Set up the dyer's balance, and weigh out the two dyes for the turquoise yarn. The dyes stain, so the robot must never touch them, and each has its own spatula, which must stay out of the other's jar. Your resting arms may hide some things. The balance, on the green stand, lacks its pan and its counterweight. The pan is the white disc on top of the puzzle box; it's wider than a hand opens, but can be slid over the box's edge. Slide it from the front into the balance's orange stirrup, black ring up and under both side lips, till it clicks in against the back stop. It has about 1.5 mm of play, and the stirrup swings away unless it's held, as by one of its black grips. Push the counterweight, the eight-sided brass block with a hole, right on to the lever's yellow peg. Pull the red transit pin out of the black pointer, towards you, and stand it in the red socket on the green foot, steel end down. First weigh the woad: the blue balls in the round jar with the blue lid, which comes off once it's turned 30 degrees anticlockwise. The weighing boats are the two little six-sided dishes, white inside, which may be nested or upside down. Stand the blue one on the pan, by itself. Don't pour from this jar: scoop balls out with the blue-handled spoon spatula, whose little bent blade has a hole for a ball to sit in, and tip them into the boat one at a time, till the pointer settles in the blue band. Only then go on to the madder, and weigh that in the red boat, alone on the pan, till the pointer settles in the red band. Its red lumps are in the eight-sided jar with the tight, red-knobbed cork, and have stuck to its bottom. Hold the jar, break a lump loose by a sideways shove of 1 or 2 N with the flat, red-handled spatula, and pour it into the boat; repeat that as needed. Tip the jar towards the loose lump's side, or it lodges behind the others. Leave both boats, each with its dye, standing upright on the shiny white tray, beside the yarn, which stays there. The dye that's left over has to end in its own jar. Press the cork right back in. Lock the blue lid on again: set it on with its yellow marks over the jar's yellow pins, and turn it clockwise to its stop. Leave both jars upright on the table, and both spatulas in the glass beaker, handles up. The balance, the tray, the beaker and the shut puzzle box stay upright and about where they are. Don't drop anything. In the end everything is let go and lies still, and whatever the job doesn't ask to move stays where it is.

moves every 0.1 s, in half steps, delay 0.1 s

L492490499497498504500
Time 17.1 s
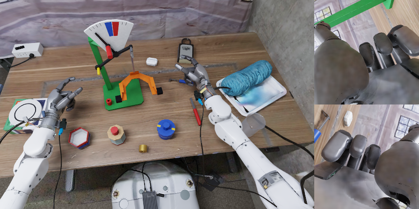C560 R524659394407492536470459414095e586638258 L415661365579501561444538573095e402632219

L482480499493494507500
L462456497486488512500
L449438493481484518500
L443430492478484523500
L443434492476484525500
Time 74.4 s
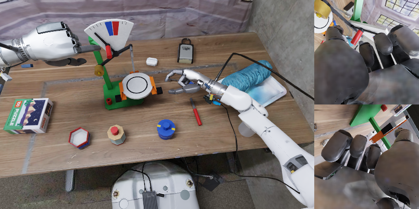C560 R513659364412543480523502403046e599627267 L447604354531569565577442525047e377579242

L542494474529480498491
L542496474529480498495
L544506476531478496495
L544510478535474497500e509552439
L538512475527480496500e509556451
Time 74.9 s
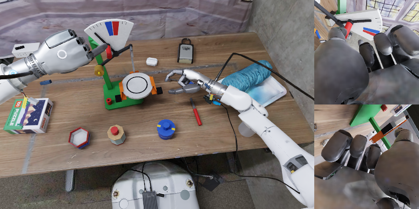C560 R513659364412543480523502403046e599627267 L454601352519551584573436522035e375580227

L536518475521484493500e512568459
L525520479515488494500
L518522486509492495500
L515516492508494497500e519568482
L515516494507494497500e523580483
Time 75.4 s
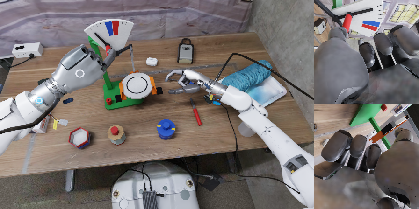C560 R513659364412543480523502403046e599627267 L460604349509535593570431519034e378592220

L513512494507492495500
L513508494508494497500
L511510494504496499500
L507508497e511526494
L504502499e509520495
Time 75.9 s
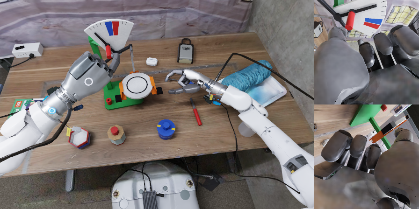C560 R513659364412543480523502403046e599627267 L462607349505530595568429519034e381604217

hold
hold
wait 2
L499504506
L500506514502500500500
L496508528
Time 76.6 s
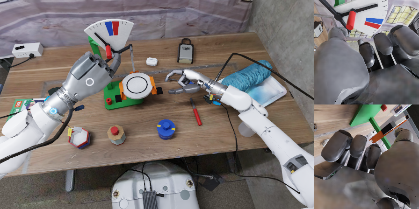C560 R513659364412543480523502403046e599627267 L463607349504530595568429519034e383607217

L497508532
L496506530502500498500
L499504524
L499504522
L499502518
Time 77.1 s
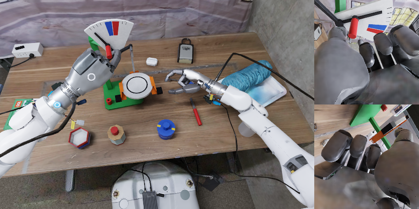C560 R513659364412543480523502403046e599627267 L462609355504528596567428518034e385611222

L500500516
L500500512
L498500512
L498500514
L499500510500500500467
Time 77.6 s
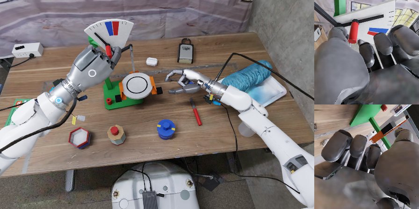C560 R513659364412543480523502403046e599627267 L462610359504528596567428518034e386613224

L501500504500500500467
L502500500500502500490
L500500500500502500491
L500500500500500500491
hold
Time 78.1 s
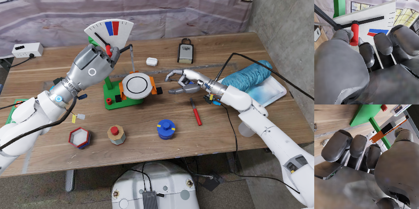C560 R513659364412543480523502403046e599627267 L462609359505528596567428518012e386613225

hold
hold
hold
L500500500500500500514
hold
L500502500500500500496
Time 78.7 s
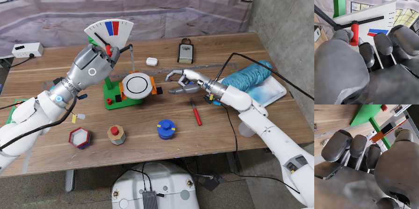C560 R513659364412543480523502403046e599627267 L461609359505528596567428518015e386613225

L500500500500500500491
hold
hold
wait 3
L500500500500500500507
L500500500500500500507
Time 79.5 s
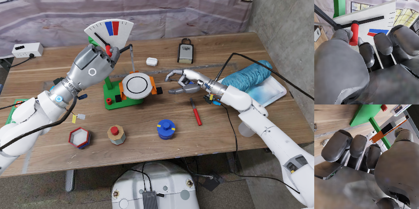C560 R513659364412543480523502403046e599627267 L462609359505528596567428518013e386613225

hold
hold
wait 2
L500500500500500500509
L500500500500500500509
L496498499500500500505
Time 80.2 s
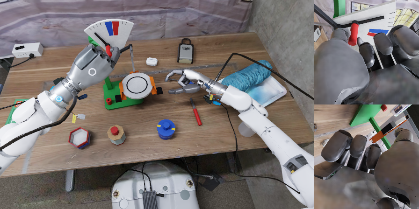C560 R513659364412543480523502403046e599627267 L462609359505528596567428518021e386613225

L494496499
L496496499500500500475
L500498498500500500475
L500500498500500500490
L500500500500500500490
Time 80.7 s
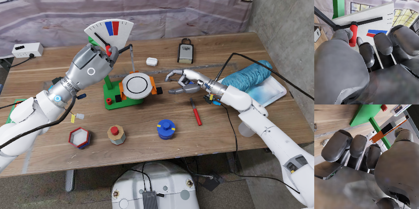C560 R513659364412543480523502403046e599627267 L461609359504528596567428518012e386612225

L500500500500500500490
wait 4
L500500500500500500514
hold
hold
L500500500500500500491
L500500500500500500490
L500500500500500500495
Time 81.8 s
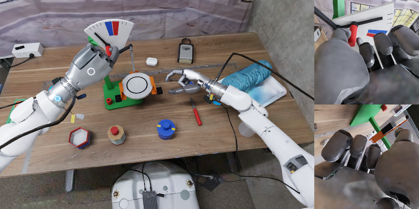C560 R513659364412543480523502403046e599627267 L461609359504528596567428518015e386612225

hold
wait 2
L500500500500500500507
L500500500500500500507
hold
hold
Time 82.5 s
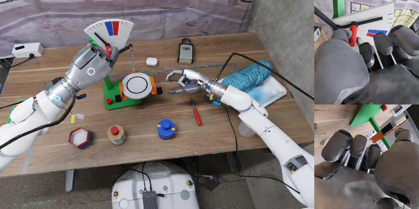C560 R513659364412543480523502403046e599627267 L461609359504528596567428518016e386612225

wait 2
L500498500500500500509
L498498500500500500509
L496496499500500500505
L496496497
L498498498500502500475
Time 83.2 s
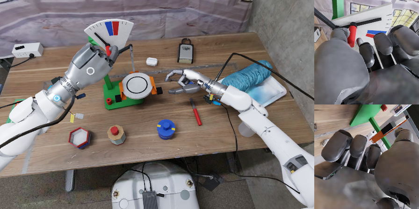C560 R513659364412543480523502403046e599627267 L460608359504528596567428518023e385612225

L500498498500502500475
hold
L498504502
L498504502
L498504502
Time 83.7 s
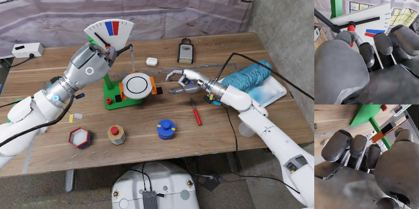C560 R513659364412543480523502403046e599627267 L460608359505528596567428517000e385612225

hold
hold
hold
hold
L500502500500500500514
L500502500500500500507
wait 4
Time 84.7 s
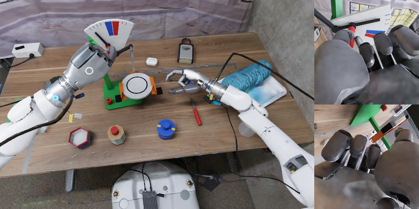C560 R513659364412543480523502403046e599627267 L460608359505528596567428517005e385612225

hold
L500502500500500500512
L500502500500500500512
L500502500498500500506
hold
L500496500
L500496500
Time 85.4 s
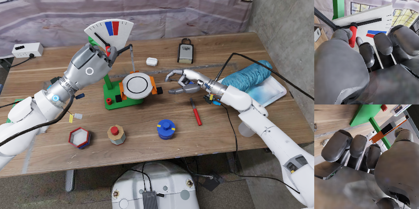C560 R513659364412543480523502403046e599627267 L460609359505528596567428518013e385612225

L500496500502500500511
L502498500502500500511
L504500501500500500507
L508502501
L508500501
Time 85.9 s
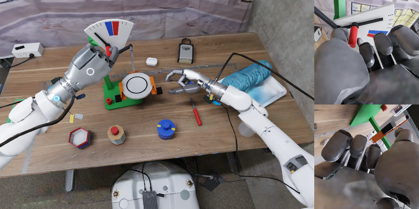C560 R513659364412543480523502403046e599627267 L461609359505529596568429518023e385612225

L508500501
L504498501502500498475
L502496500502500498475
L500496500502500500490
L500496500502500500490
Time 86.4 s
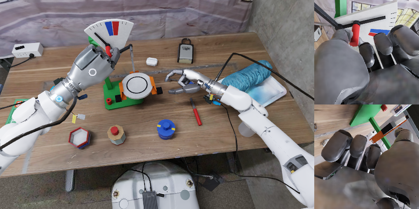C560 R513659364412543480523502403046e599627267 L462610359505529596567428518012e386613225

L500496500502500500490
L500496500
L500494500
L500494500
L500496500
L500496500
L500496500
L500496500
L500496500
L500496500
L500496500
L500496500
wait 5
L501498496
L501498492
L505498480
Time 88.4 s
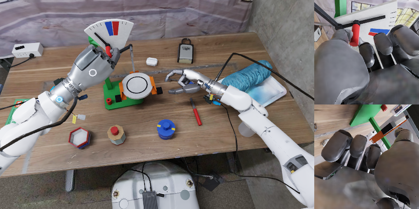C560 R513659364412543480523502403046e599627267 L462610359505528596568428518012e386613225

L508498471
L512498461
L515500454
L512506457
L512514461
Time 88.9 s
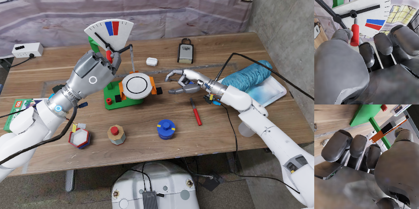C560 R513659364412543480523502403046e599627267 L464608351505526596567428516012e384610219

L503530466487494492490
L497544467478490485490
L495558465471488480490
L493560463469486477490
L493562465469486475490
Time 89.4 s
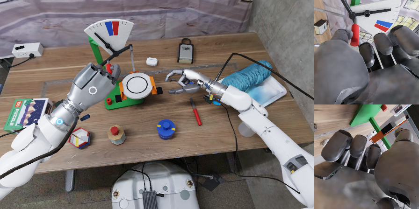C560 R513659364412543480523502403046e599627267 L463615344502540592557424532012e384610211

L492562469469486475490
L489562478467486477490
L488560484469486477490
L486558496471486478490
L488560502469486475490
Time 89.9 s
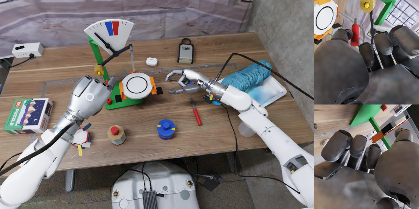C560 R513659364412543480523502403046e599627267 L460628339501561579535426557012e387613204

L485560508469486475490
L484556512469486475490
L484556514469486477490
L484554514471486478490
L484552516471486478490
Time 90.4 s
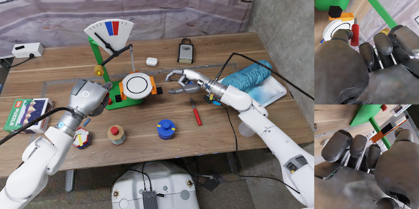C560 R513659364412543480523502403046e599627267 L456641341508579560511439579012e392620205

L484554516471486476490
L484552524471486476490
L482554530471486478490
L480552540471486478490
L480550544471486476490
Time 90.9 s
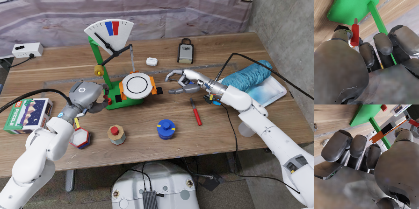C560 R513659364412543480523502403046e599627267 L451654347519590540489462592012e396626211

L479548549473486478491
L481542550477488480491
L488530539484492486491
L491524533488494488491
L492524527487496490491
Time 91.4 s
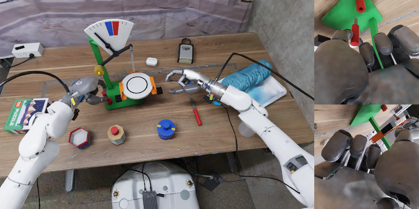C560 R513659364412543480523502403046e599627267 L446664357531592525474483595012e401631222

L493522523487496492491
L495518518489496492491
L500514514493498493491
L501514510495500495491
L501512508495500495491
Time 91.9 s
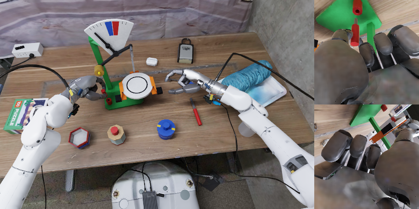C560 R513659364412543480523502403046e599627267 L443668362537591519469493595012e403632229

L501512508493498495491
L501514508493498495491
L503512508494500497491
L503508505
L506504501
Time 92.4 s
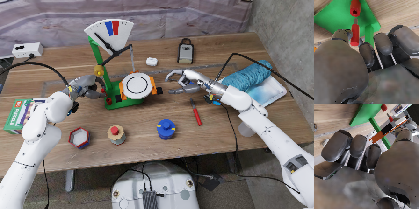C560 R513659364412543480523502403046e599627267 L442670365539591516467498594012e404632232

L508504497
L509504495
L509504495
L507504497
L507504497
L507504497
L507504497
L507504497
L505504497
L504502499
hold
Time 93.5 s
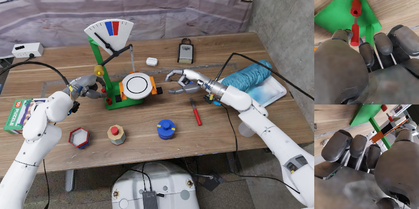C560 R513659364412543480523502403046e599627267 L443671365539591515468499595012e404632232

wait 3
L502504498497500504491
L502508498497500508491
L506510499497500510491
L506510499494500511491
L506506501495500509491
L506502503
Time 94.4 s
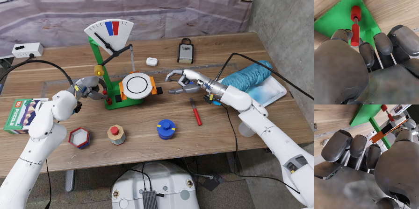C560 R513659364412543480523502403046e599627267 L443674364533594511467500594012e404632234

L504504503
L500508500
L498510500
L500512500
L500516498
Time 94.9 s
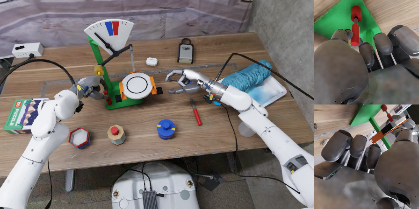C560 R513659364412543480523502403046e599627267 L444675365532594511467500595012e405632235

L500518498
L500520498
L500514498
L500514498
L500514498
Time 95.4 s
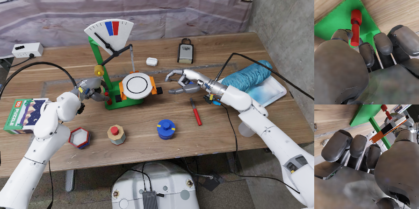C560 R513659364412543480523502403046e599627267 L444678365532594511467500595012e405632235

L500514498
L500514498
L500516498
L500514498
L500510498
